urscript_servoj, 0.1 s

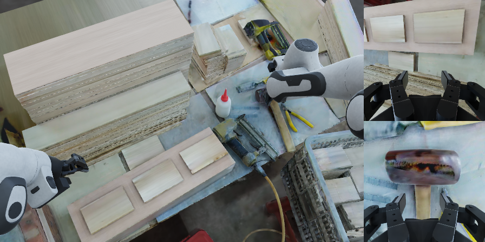R joints -21 66 10 -81 -15 146 -46, 671 -487 65, 0 0 -100, -7 -100 0, 55. L joints 67 33 -61 -143 33 163 100, 493 269 269, 14 -32 -94, -24 91 -34, 55. Camera 156 48 1097, 45 -13 -88, -27 -96 0
servoj([-0.3747, 1.1586, 0.1700, -1.4135, -0.2667, 2.5484, -0.7977]) # right
rq_move(89) # right
servoj([1.1671, 0.5797, -1.0669, -2.5001, 0.5694, 2.8452, 1.7508]) # left
rq_move(90) # left

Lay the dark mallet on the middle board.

servoj([-0.3708, 1.1814, 0.1660, -1.3929, -0.2701, 2.5508, -0.7984]) # right
rq_move(89) # left
